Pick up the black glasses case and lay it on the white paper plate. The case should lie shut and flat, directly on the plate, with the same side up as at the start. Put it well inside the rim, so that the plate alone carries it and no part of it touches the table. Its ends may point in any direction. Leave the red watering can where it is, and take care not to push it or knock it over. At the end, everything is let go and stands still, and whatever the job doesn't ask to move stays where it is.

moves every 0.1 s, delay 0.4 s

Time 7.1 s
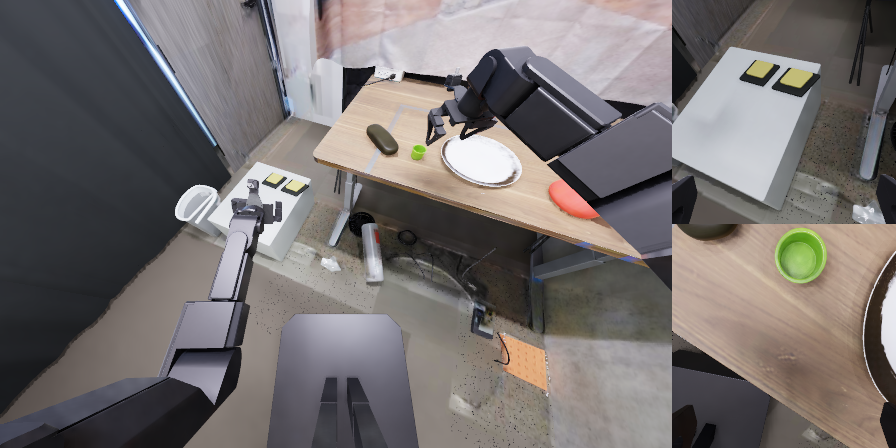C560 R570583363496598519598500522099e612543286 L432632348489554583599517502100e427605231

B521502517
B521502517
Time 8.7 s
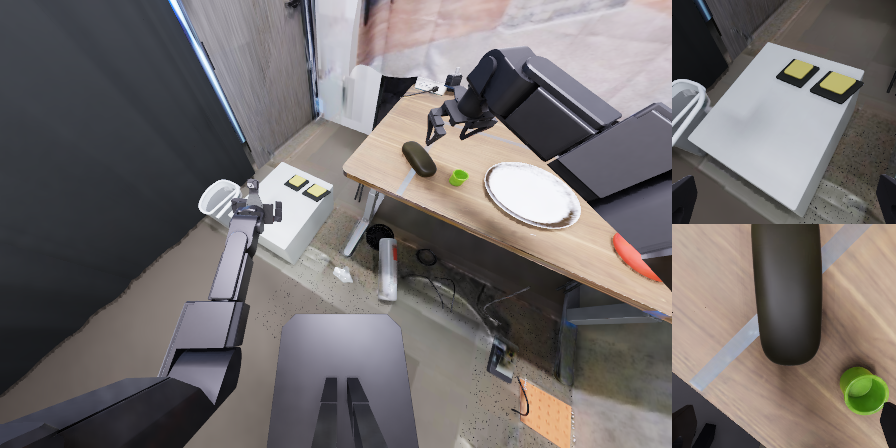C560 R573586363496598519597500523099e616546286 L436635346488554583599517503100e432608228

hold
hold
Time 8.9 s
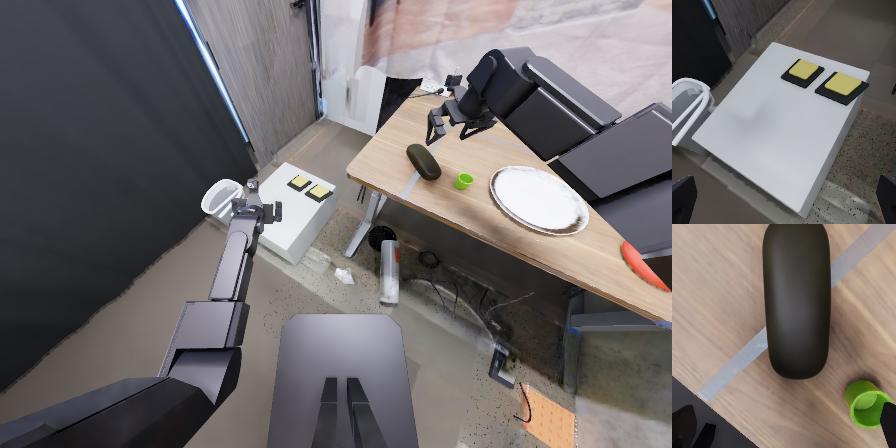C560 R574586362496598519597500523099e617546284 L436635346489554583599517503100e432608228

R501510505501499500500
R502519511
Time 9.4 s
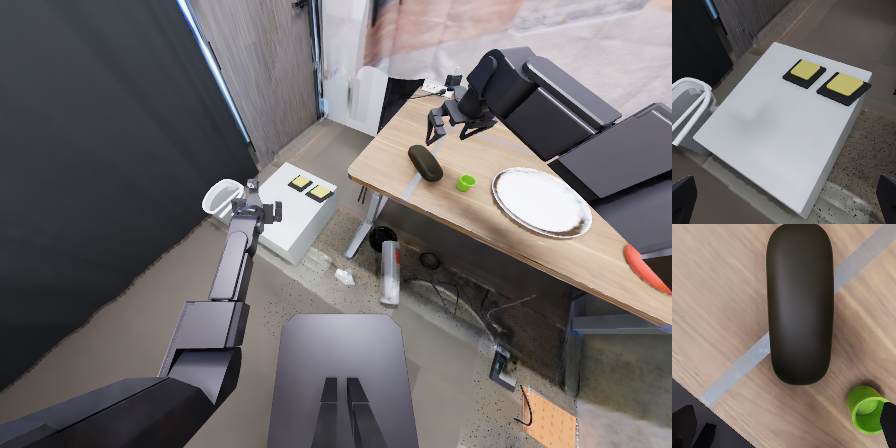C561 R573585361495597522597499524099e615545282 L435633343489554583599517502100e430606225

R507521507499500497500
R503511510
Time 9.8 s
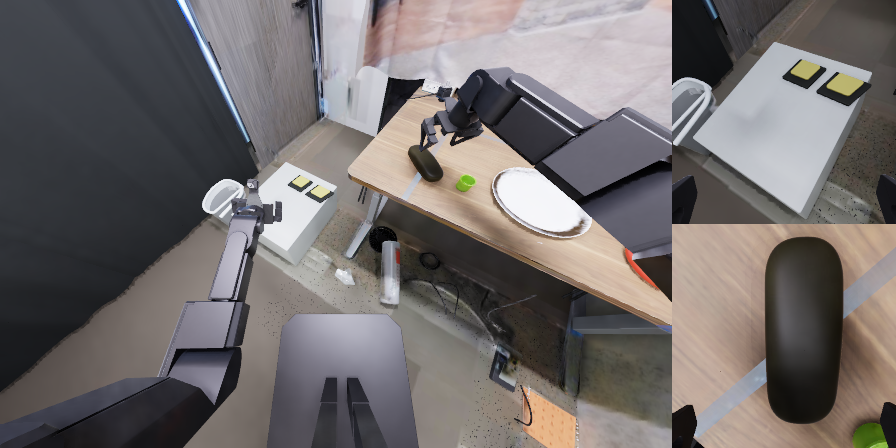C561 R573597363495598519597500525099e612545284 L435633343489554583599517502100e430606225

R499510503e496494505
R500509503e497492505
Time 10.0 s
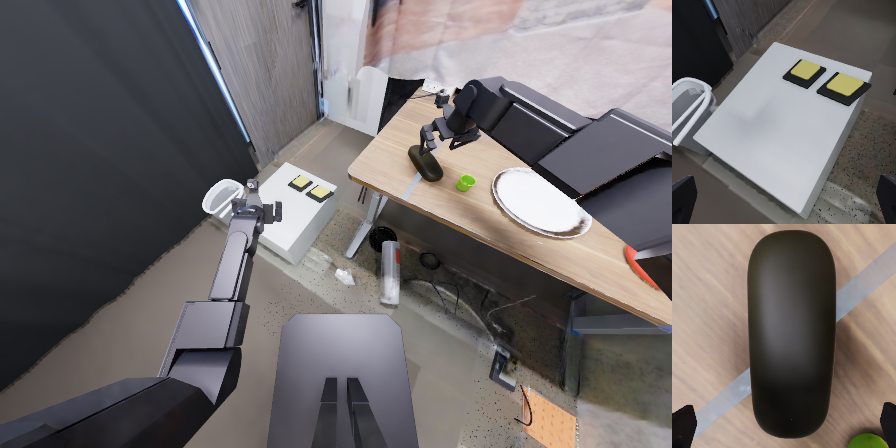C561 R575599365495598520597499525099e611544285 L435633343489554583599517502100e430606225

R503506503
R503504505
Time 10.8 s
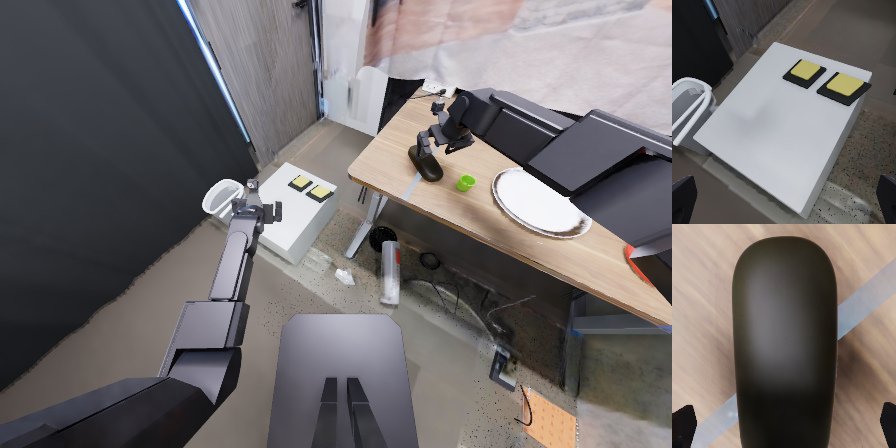C561 R575605368495598520597500525099e609544287 L435633343489554583599517502100e430606225

hold
R500497502
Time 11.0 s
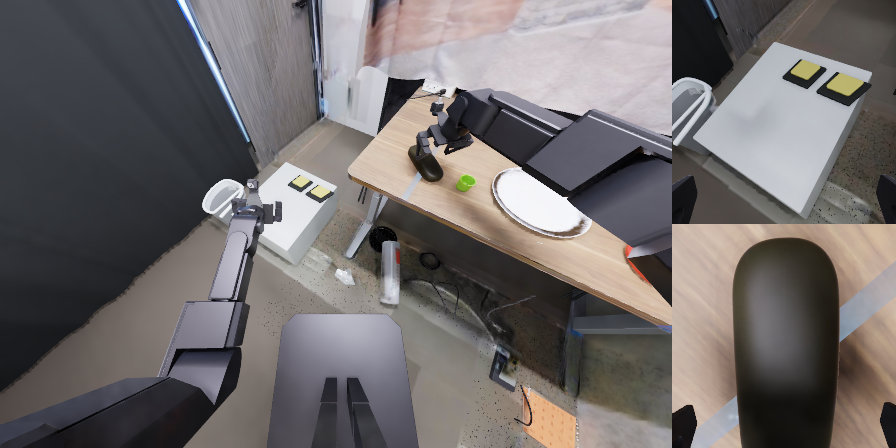C561 R575605368495598520597500525099e609544287 L435633343489554583599517502100e430606225

R499498502
hold
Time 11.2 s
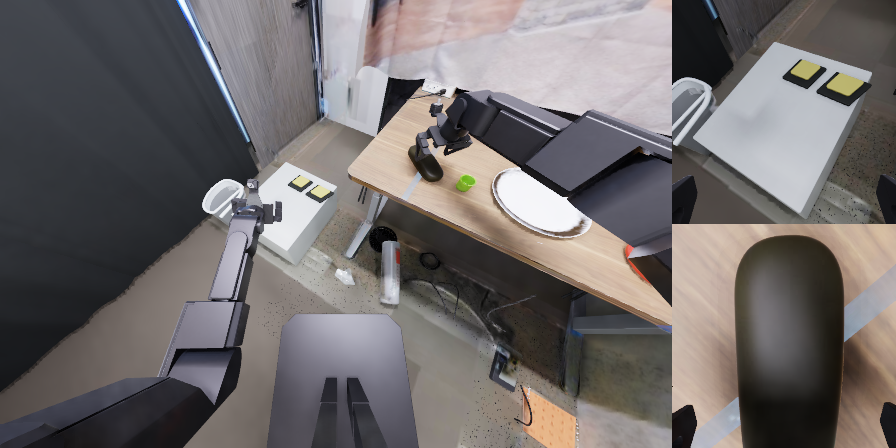C561 R574606367495598519597500526099e609543287 L435633343489554583599517502100e430606225

hold
hold
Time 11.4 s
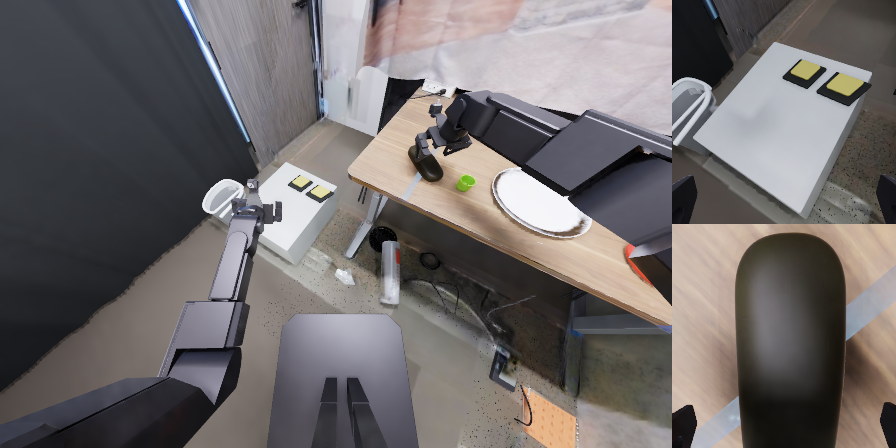C561 R574606367495598520597500526099e609543287 L435633343489554583599517502100e430606225

hold
hold
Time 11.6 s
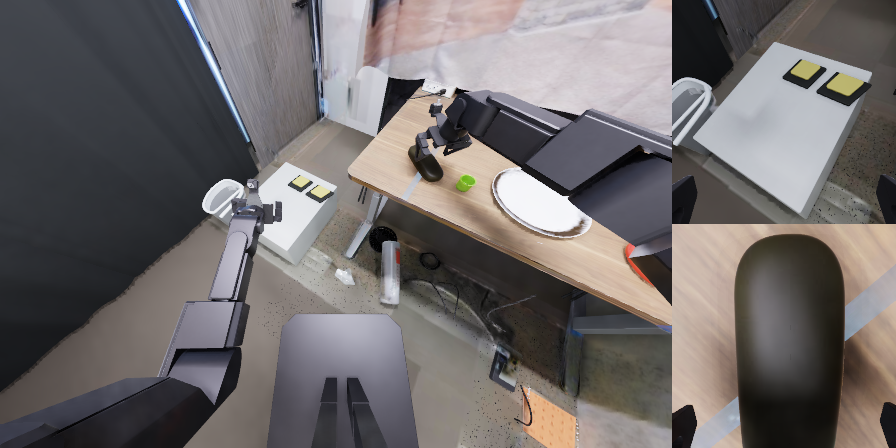C561 R574605368495598520597500525099e609543287 L435633343489554583599517502100e430606225

R500508501
R500515503
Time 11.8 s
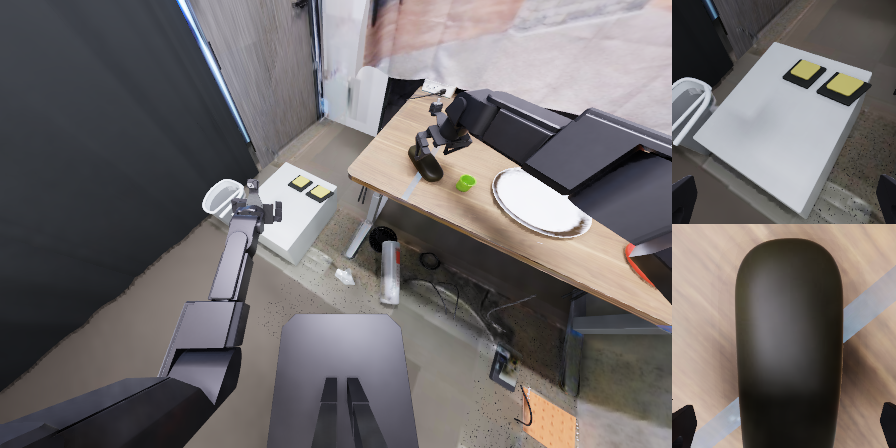C561 R574605368495598520597500525099e609543288 L435633343489554583599517502100e430606225

R499518502
R500518500
R501515498
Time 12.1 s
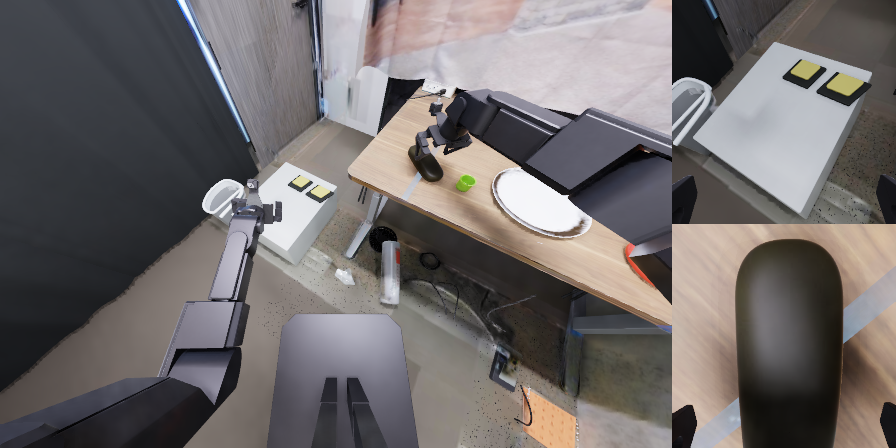C561 R574605368495598521597500526099e608543288 L435633343489554583599517502100e430606225

R503514497
R502513498
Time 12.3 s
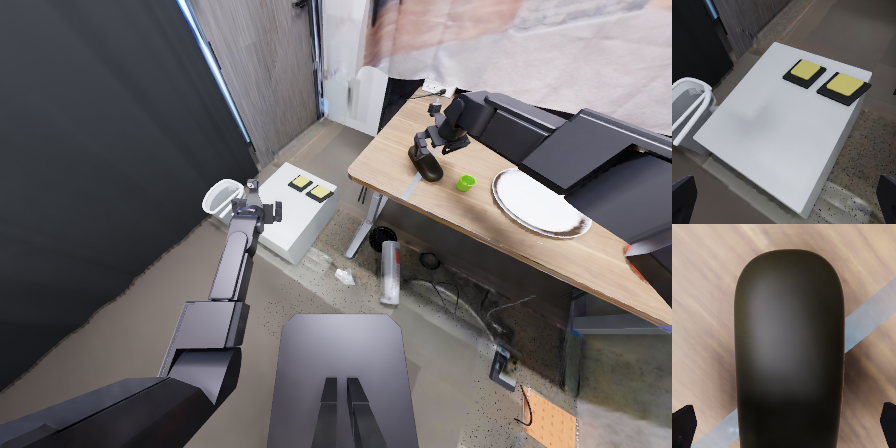C561 R573607370494598521597500526099e607543289 L435633343489554583599517502100e430606225

R501514498
R501515497
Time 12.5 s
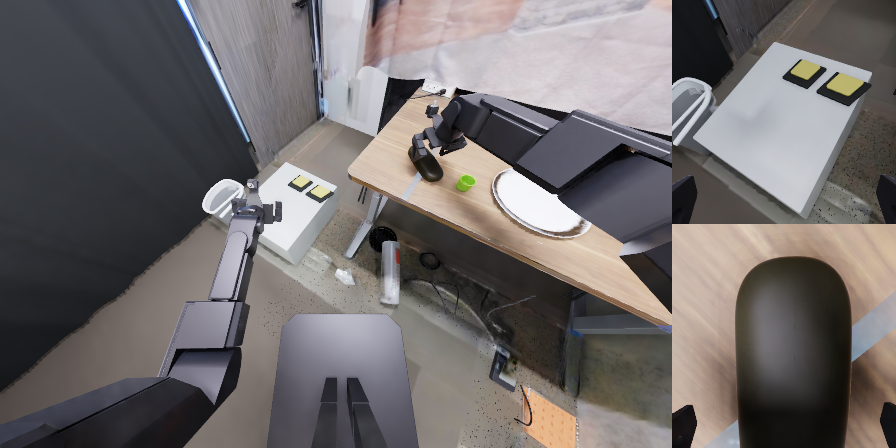C561 R573609370494598521597500525099e606544289 L435633343489554583599517502100e430606225

R501515497
R502513497
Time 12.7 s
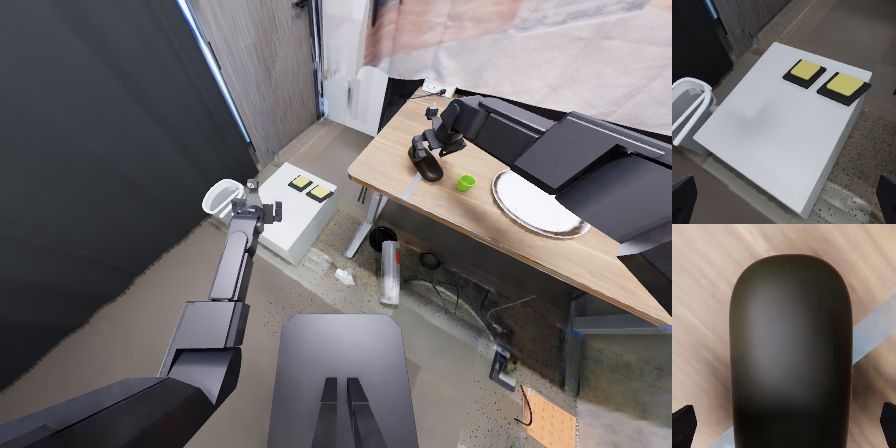C561 R574610371494598521597500525099e605544290 L435633343489554583599517502100e430606225

R502510496
R501507496
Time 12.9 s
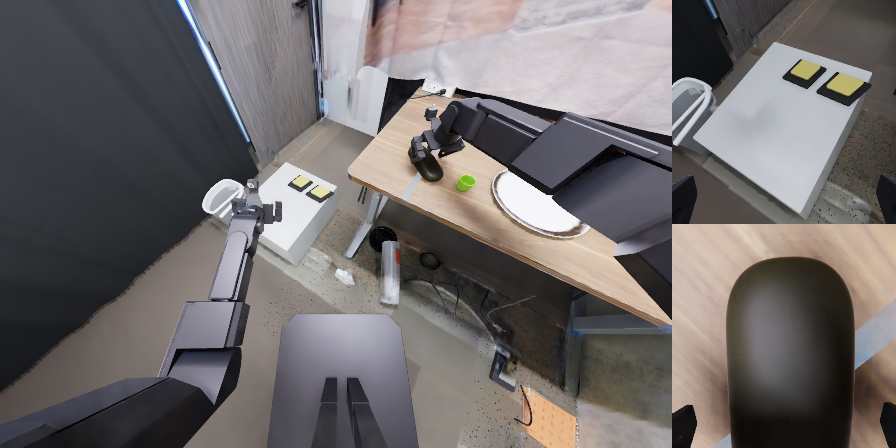C561 R573612371494598521597500525099e605545290 L435633343489554583599517502100e430606225

R501506496
R501506496
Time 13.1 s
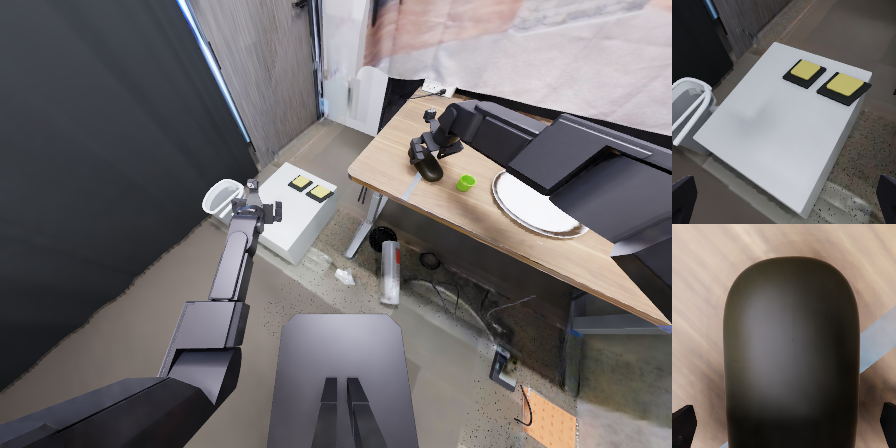C561 R573613371494598521597500525099e604545290 L435633343489554583599517502100e430606225

R501506496
R501505496
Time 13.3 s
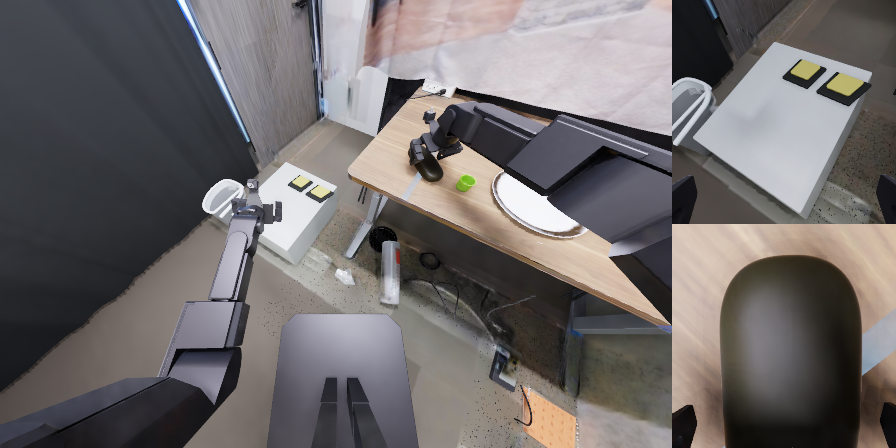C561 R573613371494598521597500525099e604545290 L435633343489554583599517502100e430606225

R501503498
hold
hold
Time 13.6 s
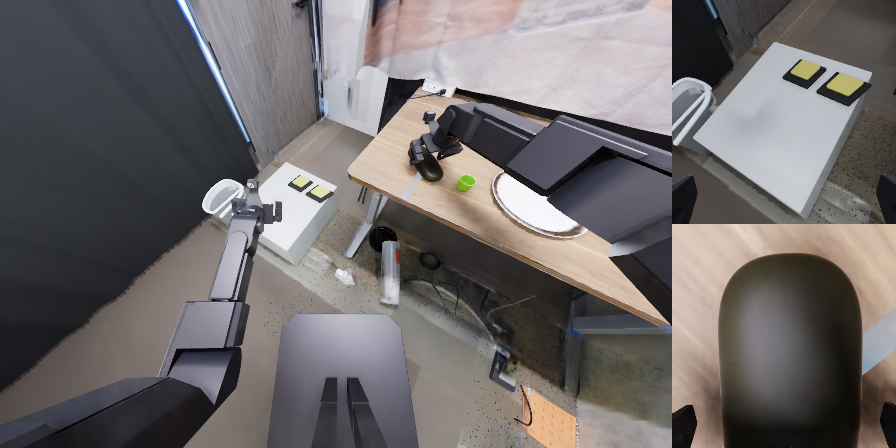C561 R573614371495598520597500525099e604546290 L435633343489554583599517502100e430606225

hold
R500500500500499500460
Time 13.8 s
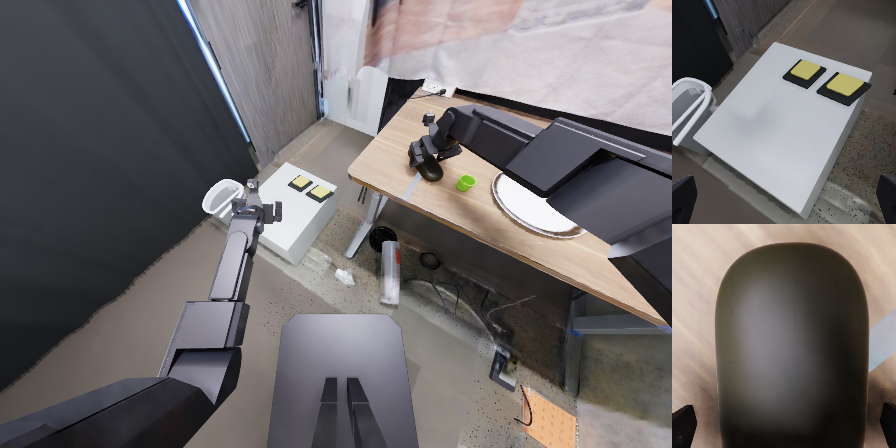C561 R574615370495598520597500525099e604546290 L435633343489554583599517502100e430606225

R500500500500499500460
R501500500500500500460
R501499500500500500460
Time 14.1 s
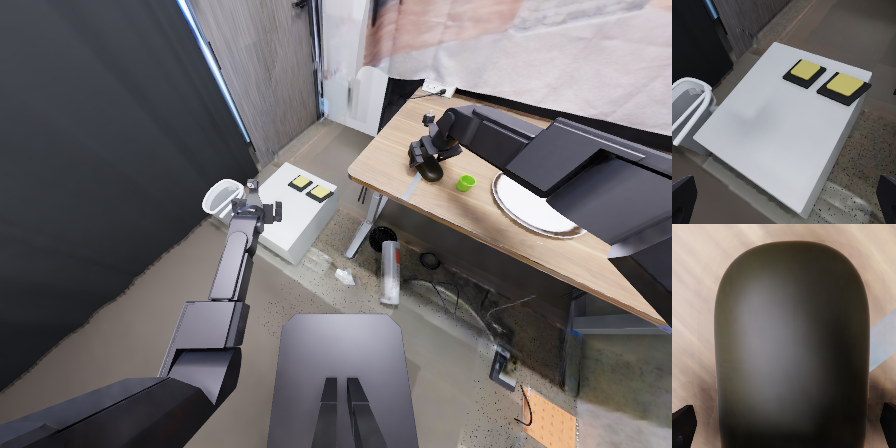C561 R574615370495598520597500525099e604546290 L435633343489554583599517502100e430606225

R501499500500500500460
R501499500500500500460
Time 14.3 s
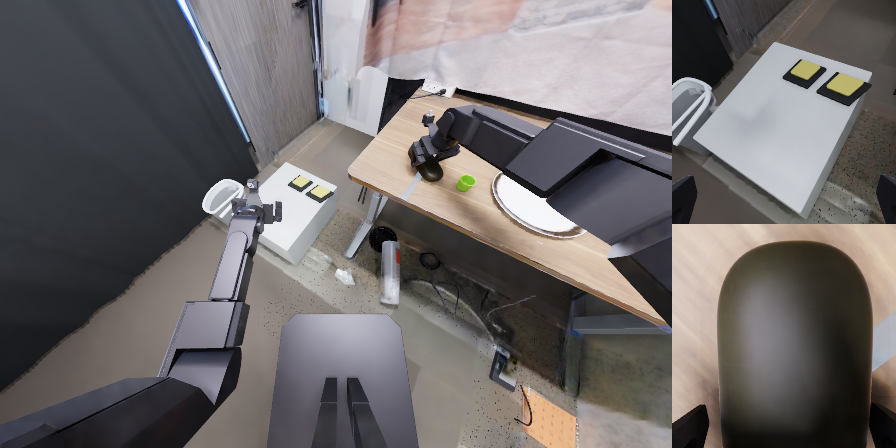C561 R573615370495598520596500526068e604546290 L435633343489554583599517502100e430606225

R501486500
R502472500
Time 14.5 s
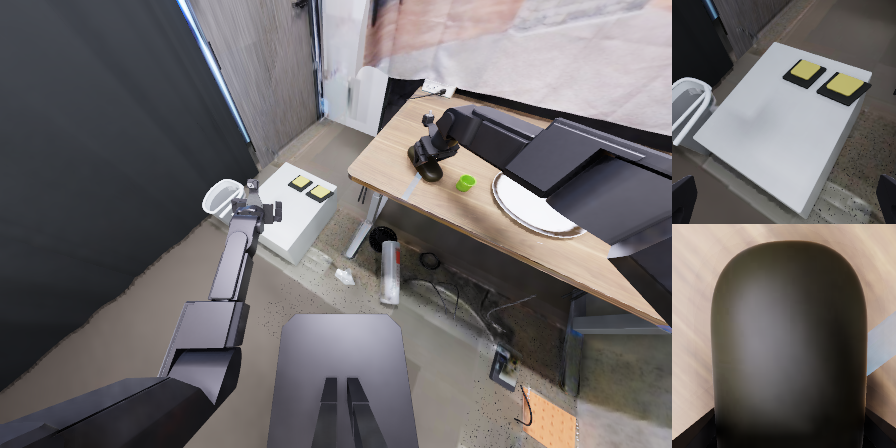C561 R573615370495598520596500526068e604546290 L435633343489554583599517502100e430606225

R512456497501501501490
R521444496503502501490
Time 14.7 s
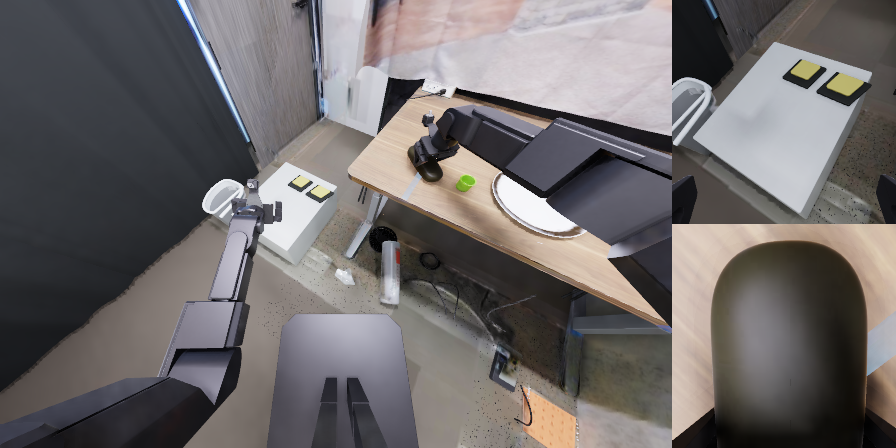C561 R573615370495598520596500526068e604546290 L435633343489554583599517502100e430606225

R529451493504505501490
R528464491503506502490
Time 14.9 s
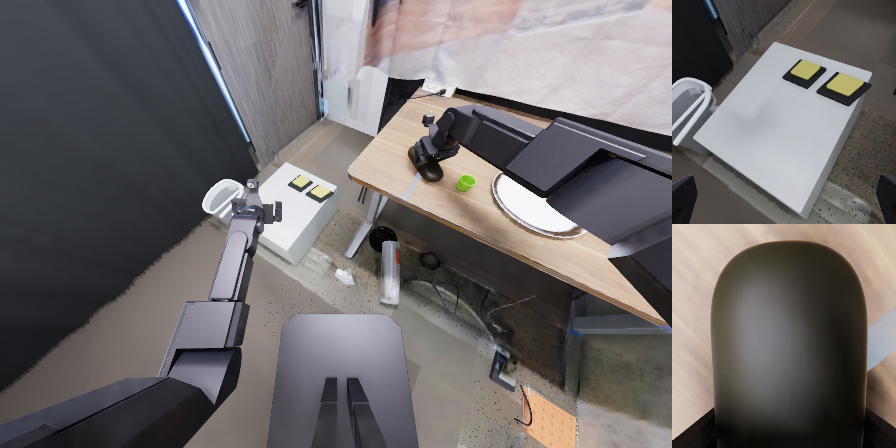C561 R574614369496598517597499526068e605545289 L435633343489554583599517502100e430606225

R525474488502506502490
R516481492502504501460
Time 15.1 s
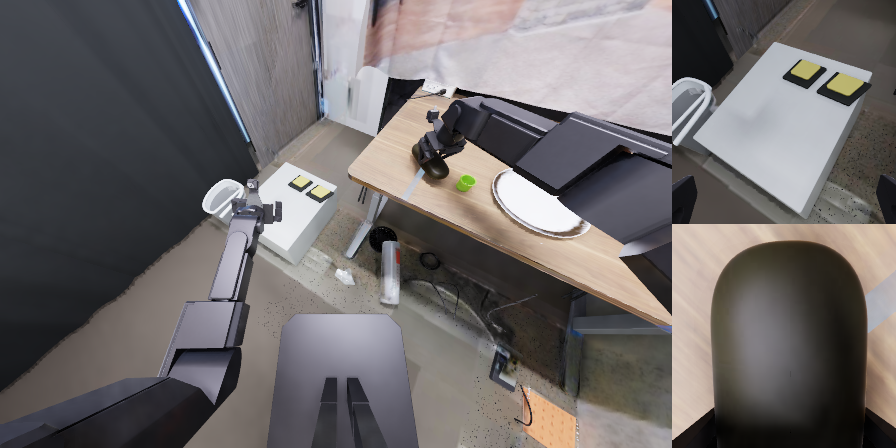C561 R578605367497599517597499524068e609542287 L435633343489554583599517503100e430606225

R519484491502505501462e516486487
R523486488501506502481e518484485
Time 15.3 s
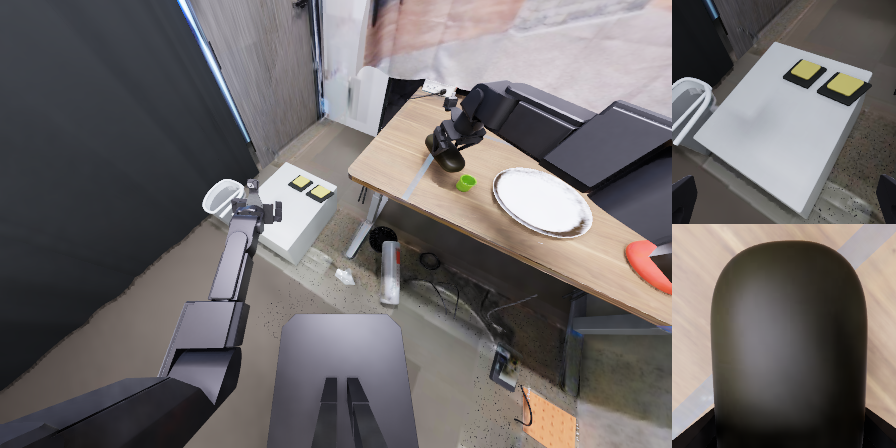C561 R585599365498598518598499518059e614539284 L435633343489554583599517502100e430606225

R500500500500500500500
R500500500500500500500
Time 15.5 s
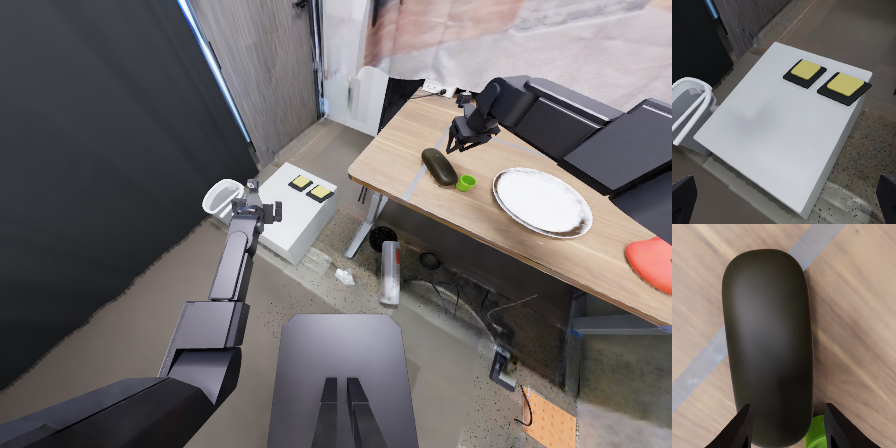C561 R590596363499598519599498514019e618538281 L435633343489554583599517502100e430606225

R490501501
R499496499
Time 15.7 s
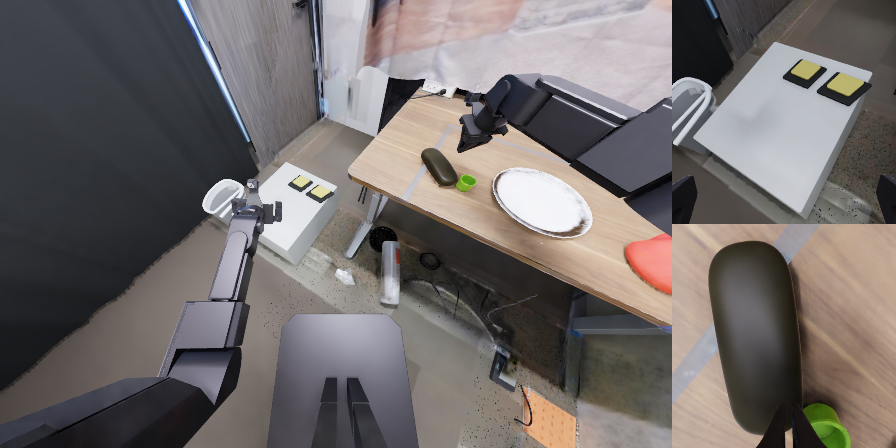C561 R593595361498598519599500510000e621536279 L435633343489554583599517503100e430606225

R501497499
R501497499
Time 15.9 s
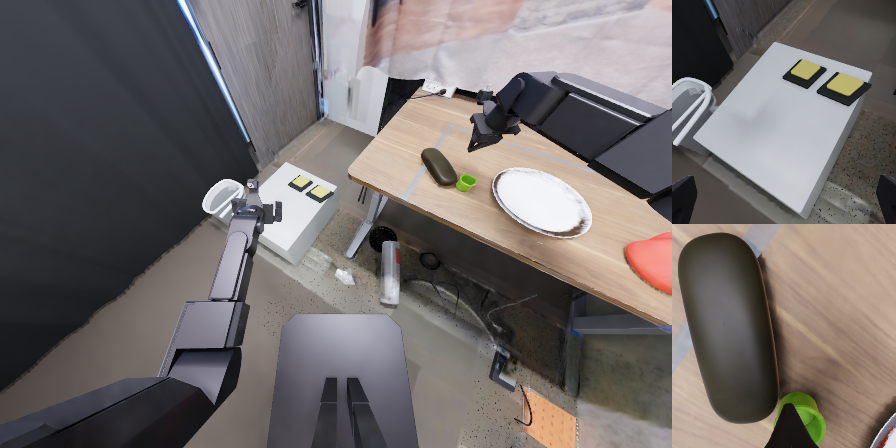C561 R594595362498598519600500510000e621535279 L435633343489554583599517502100e430606225

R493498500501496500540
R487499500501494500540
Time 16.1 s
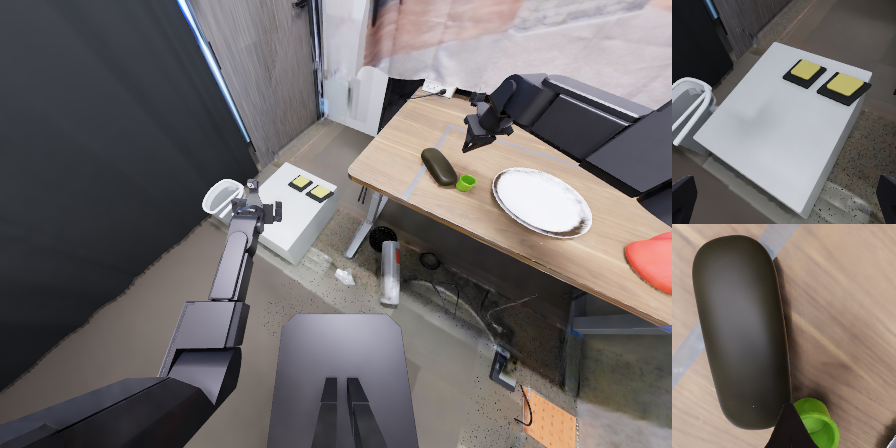C561 R593595362498598519600500510000e620535279 L435633343489554583599517502100e430606225

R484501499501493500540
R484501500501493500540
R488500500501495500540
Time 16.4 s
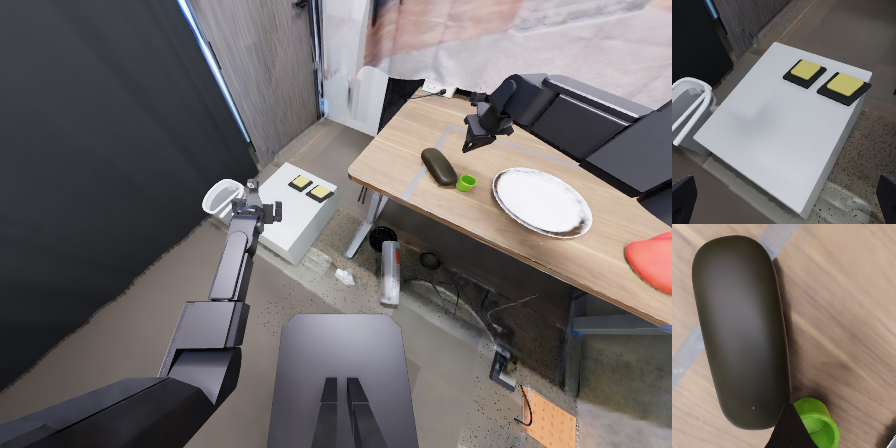C561 R593595362498598519599500511008e620535279 L435633343489554583599517502100e430606225

R488501501500497500540e497493505
R486502501500497500527e496493506
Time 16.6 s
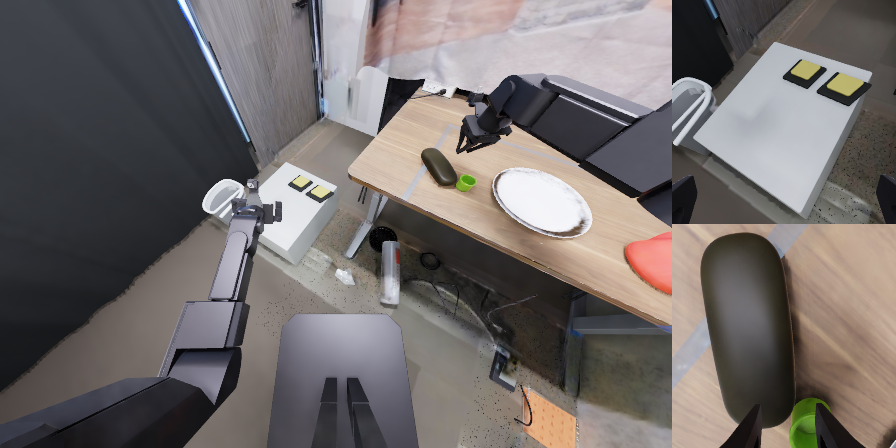C561 R591595361497598519599500514042e620535279 L435633343489554583599517502100e430606225

R486499502501496500514
R485497503502497501500
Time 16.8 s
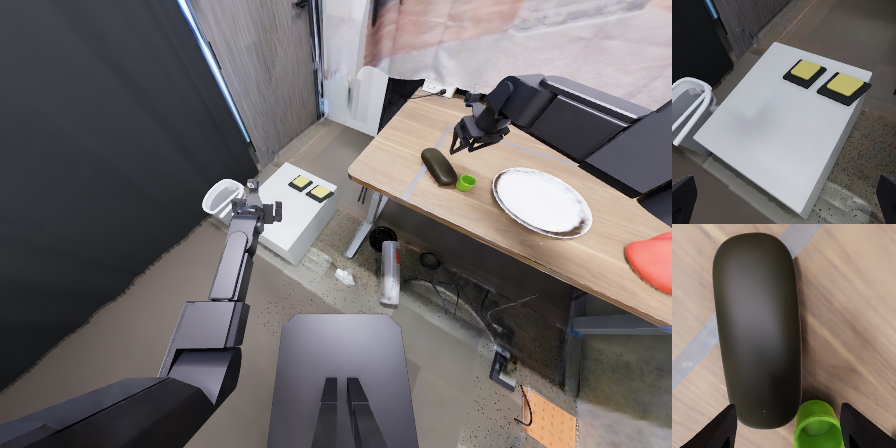C561 R590595361497598520599500517072e620535279 L435633343489554583599517502100e430606225

R484498502501497501500
R486499502500497501500
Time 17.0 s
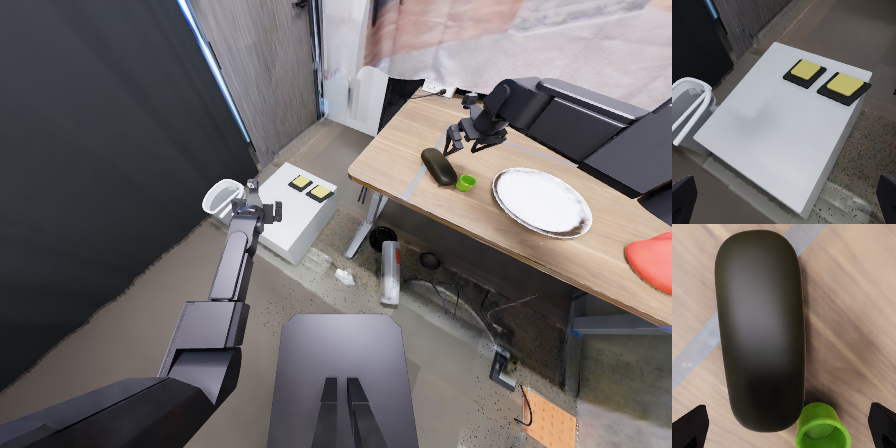C561 R589597361497598519598499518097e620534280 L435633343489554583599517502100e430606225

R489499501
R493498501
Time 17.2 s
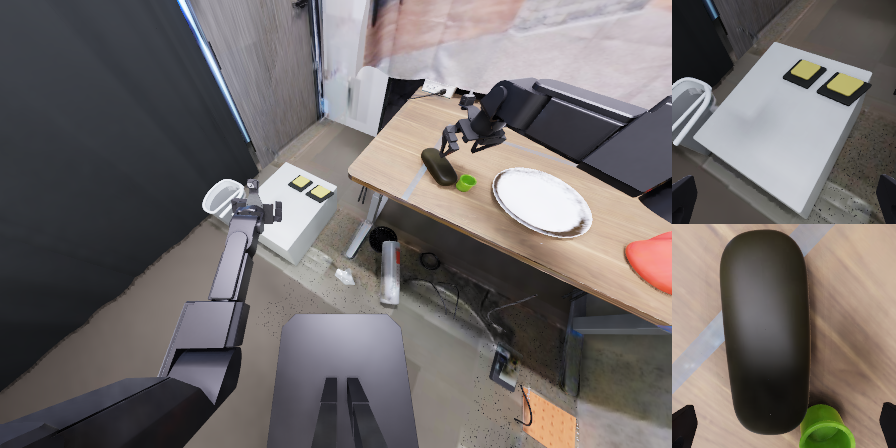C561 R588597361497598520598499519099e620534280 L435633343489554583599517502100e430606225

R494498501
R494498501
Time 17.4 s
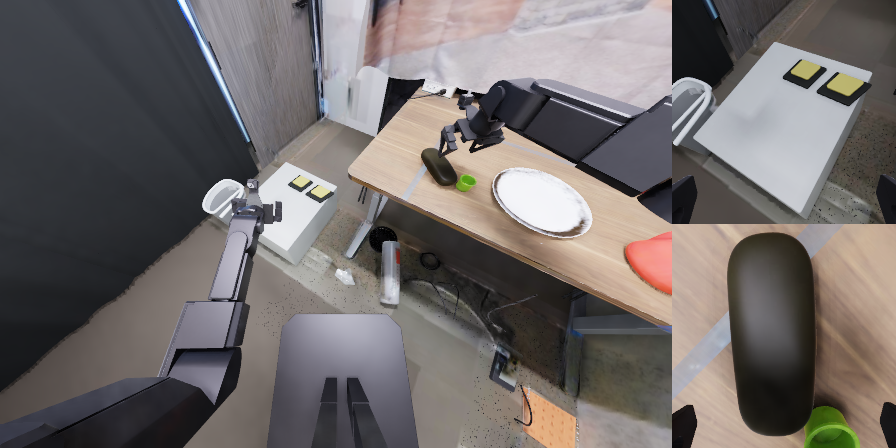C561 R587597361497598520598499520099e619534281 L435633343489554583599517502100e430606225

R494498501
R494498501
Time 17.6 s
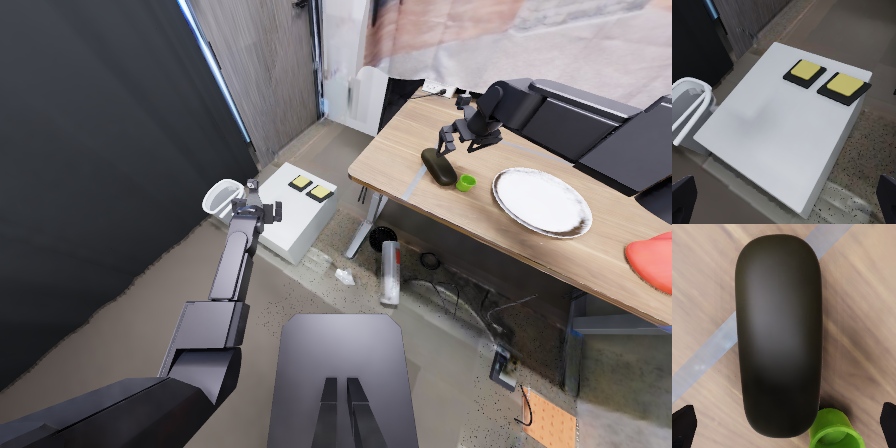C561 R586597361496598520598500520099e619534281 L435633343489554583599517502100e430606225

R495498501
R497498501
R499498501
hold
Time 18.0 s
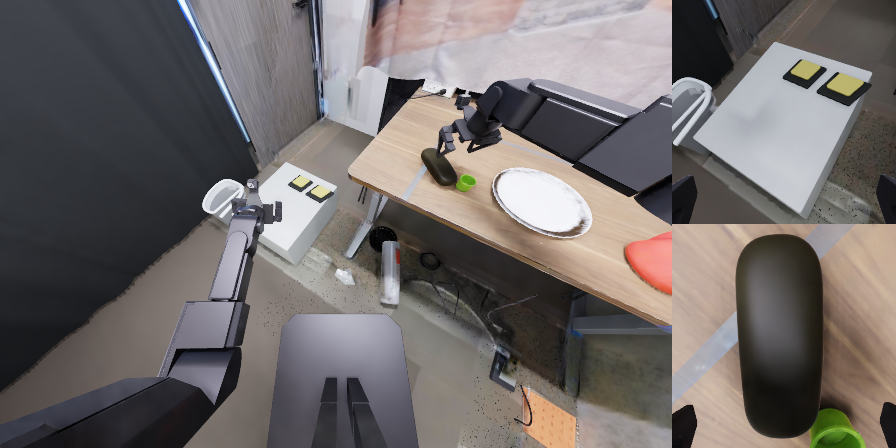C561 R585597361496598520598500521099e619534281 L435633343489554583599517502100e430606225

hold
hold
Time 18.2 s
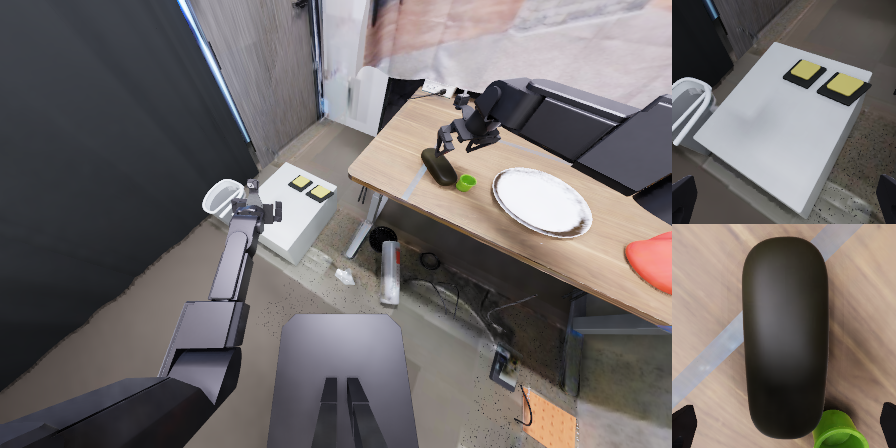C561 R585597362496598520598500521099e619534281 L435633343489554583599517502100e430606225

hold
R498514503
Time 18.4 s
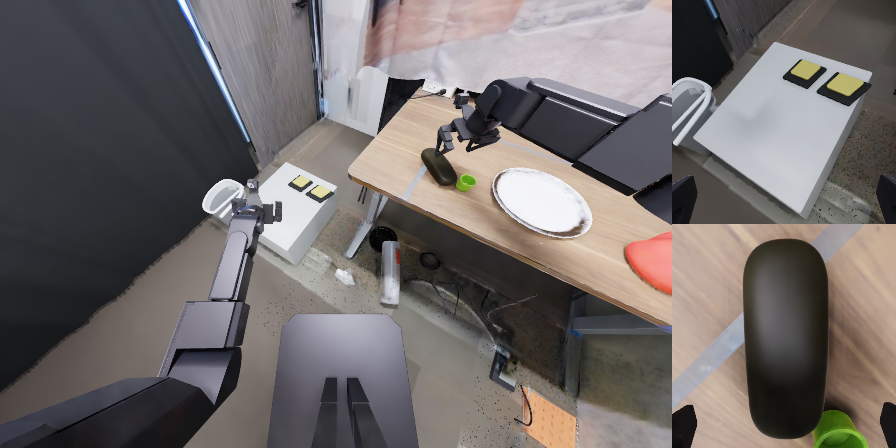C561 R585597362496598520598500521099e619534281 L435633343489554583599517502100e430606225

R498525506
R499525504
R506528500497501499500
R509525502
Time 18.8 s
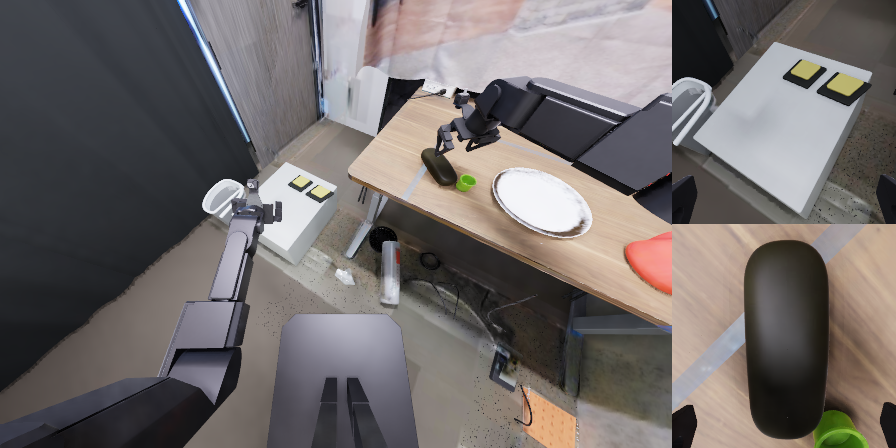C561 R583597363495597522597500523099e617535282 L435633343489554583599517502100e430606225

R509525502499503499500
R506523500498502498500
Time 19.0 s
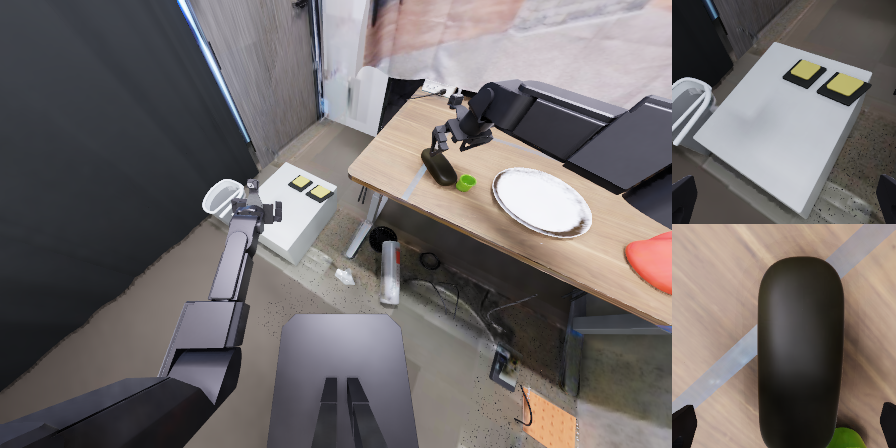C561 R581601364494598521597501524099e616536283 L435633343489554583599517502100e430606225

R507519499498501498500
R507516500
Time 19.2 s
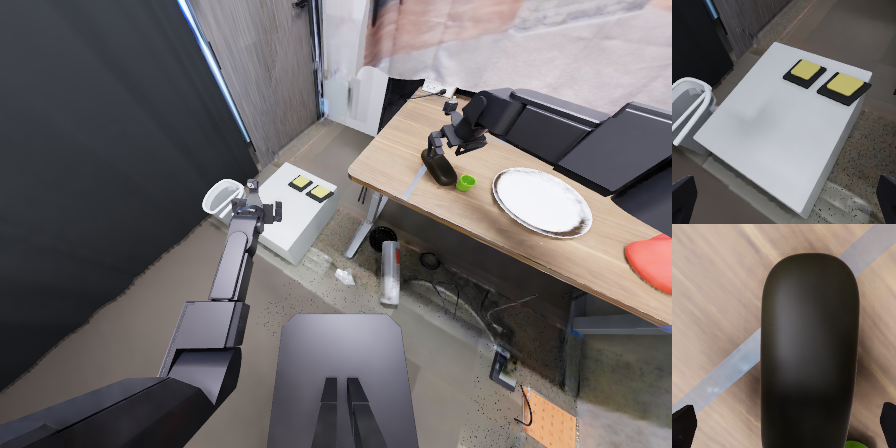C561 R582604365494597521597501524099e615537284 L435633343489554583599517502100e430606225

R508515500
R508516499
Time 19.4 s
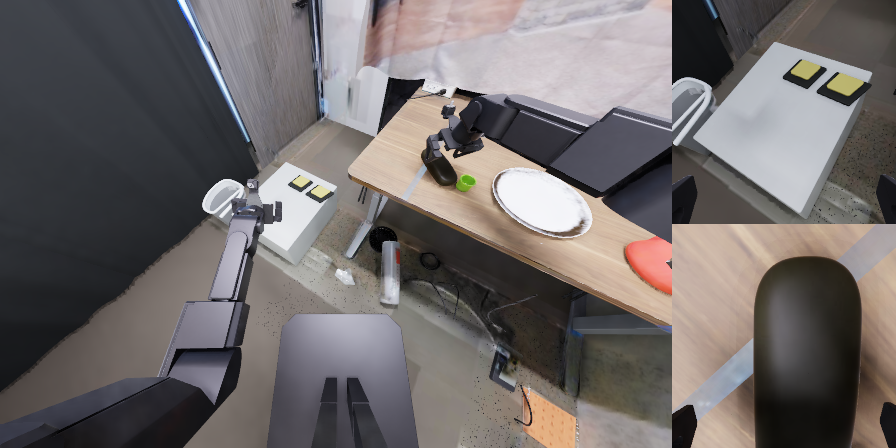C561 R581607365494598521597501524099e613539285 L435633343489554583599517502100e430606225

R507515499
R507515498
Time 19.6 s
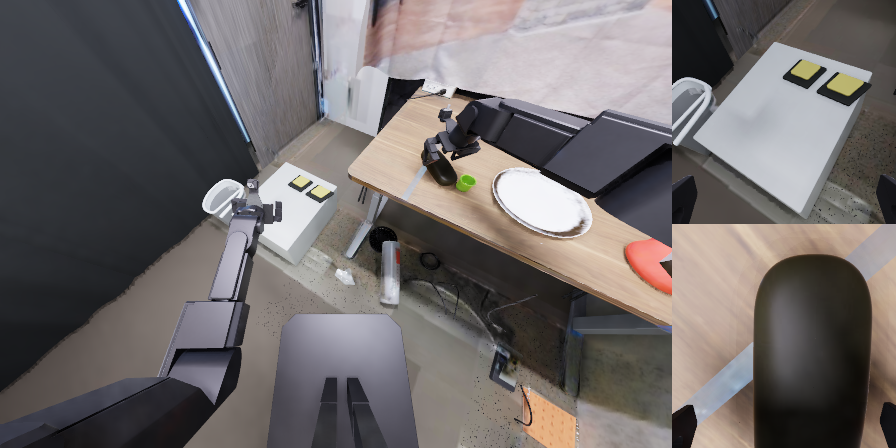C561 R581609366494598521597501524099e612539286 L435633343489554583599517502100e430606225

R507513498
R507511498
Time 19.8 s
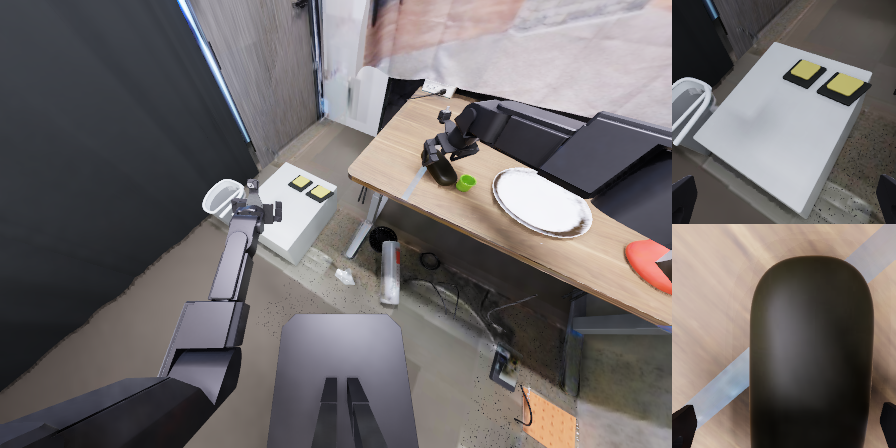C561 R581610366494598521597501524099e612540286 L435633343489554583599517502100e430606225

R507508498
R507507497
